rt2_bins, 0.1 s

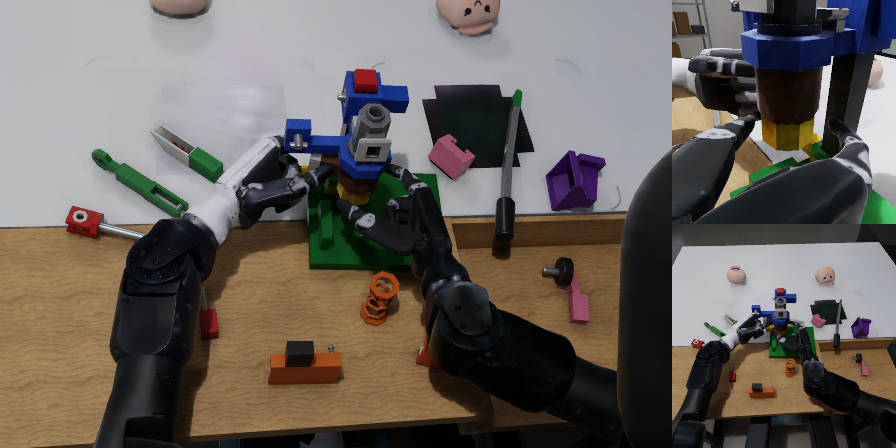R 516 29 120, 55 83 -8, 84 -55 1, 59, tips -3 86 171, -6 162 186, -16 93 120, -33 96 122, -55 97 120. L 527 65 155, -14 -95 27, 99 -15 -2, 17, tips 0 115 157, 0 156 167, 8 104 106, 27 105 107, 46 109 110. Camera 3 195 849, 53 -16 -83, -9 -99 13

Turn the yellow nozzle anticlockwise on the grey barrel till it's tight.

0 128 128 128 128 128 128 74 128 128 128 128 128 128 128 128 128 128 128 128 128 128 128 128 128 128 128 128 128 255 128 128 128 128 128 128 128 128 128 128 128 128 128 128 128
